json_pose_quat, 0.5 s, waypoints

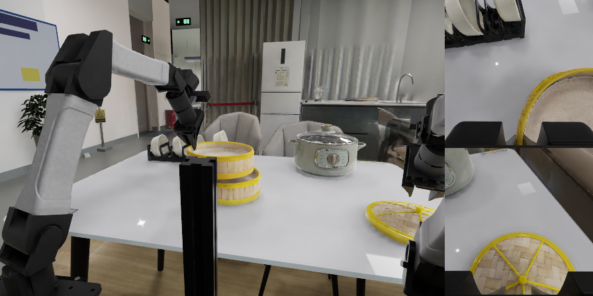R 276 -442 93, 72 -37 -59, -46 -89 0, 33. L 472 145 144, 59 -18 -78, -29 -96 0, 7. Camera -286 -49 329, 96 12 -24, 12 -99 0
{"right": {"position": [0.276, -0.442, 0.093], "rotation": [0.105, 0.867, -0.211, 0.439], "gripper": 0.033}, "left": {"position": [0.472, 0.145, 0.144], "rotation": [0.050, 0.934, -0.140, 0.326], "gripper": 0.007}}

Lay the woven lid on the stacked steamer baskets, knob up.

{"right": {"gripper": 0.034}, "left": {"position": [0.477, 0.133, 0.158], "rotation": [0.069, 0.927, -0.131, 0.344], "gripper": 0.000}}
